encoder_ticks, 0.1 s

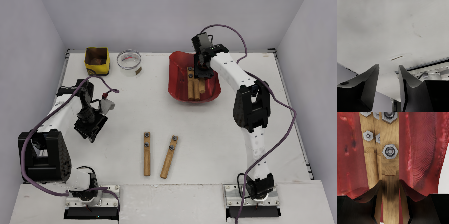R joints 20 131 118 -50 13 23, 499 -140 111, 47 -4 -88, -3 -100 3, 27. L joints 1 85 59 -63 0 35, 212 330 104, -1 1 -100, -51 -86 0, 35. Camera -164 18 978, 49 0 -87, -1 -100 0
2273,3543,3395,1478,2200,2308,27,2059,3013,2716,1332,2053,2447,35

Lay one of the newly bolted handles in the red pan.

2261,3542,3312,1615,2190,2286,0,2059,3013,2716,1332,2053,2447,35
